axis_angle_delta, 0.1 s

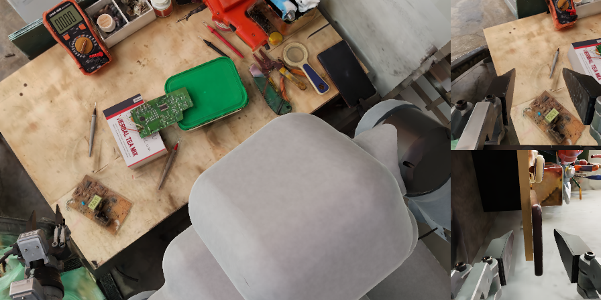R 105 -409 1, 99 -10 -2, 1 -1 100, 42. L 304 307 262, 75 -32 -58, -39 -92 1, 45. Camera 52 57 1368, 12 -9 -99, -61 -79 0

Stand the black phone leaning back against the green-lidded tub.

right position: 1.3 -0.5 0.3; rotation: -0.18 -0.77 -0.61 0.7; gripper: 0.0
left position: 0.0 -2.1 -0.1; rotation: 0.08 0.06 -0.99 7.0; gripper: 4.3
